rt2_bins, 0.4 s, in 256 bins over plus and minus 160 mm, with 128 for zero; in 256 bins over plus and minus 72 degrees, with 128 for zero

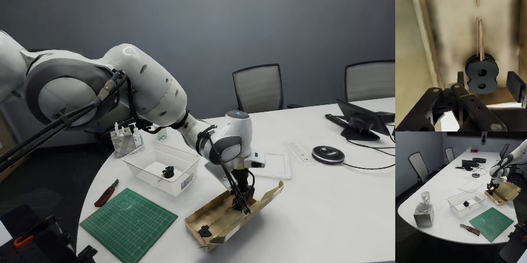R 652 -304 47, 1 0 -100, 45 89 1, 58. Camera 125 -531 631, 72 52 -46, 55 -83 -9

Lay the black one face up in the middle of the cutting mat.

0 132 191 181 128 128 141 89
